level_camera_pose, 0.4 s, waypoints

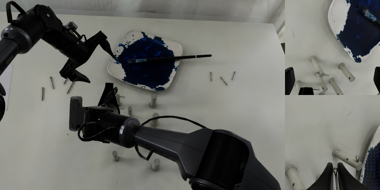R -84 645 311, 2 83 56, 6 -56 83, 5. L -121 576 418, 49 87 8, 72 -45 53, 99. Camera 716, 1 87 49, 100 -2 0
R479661328502583556506444583005 L470644355549587508572455553099

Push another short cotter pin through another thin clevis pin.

R480662328500583556506444583001 L470644355549587508572455553100
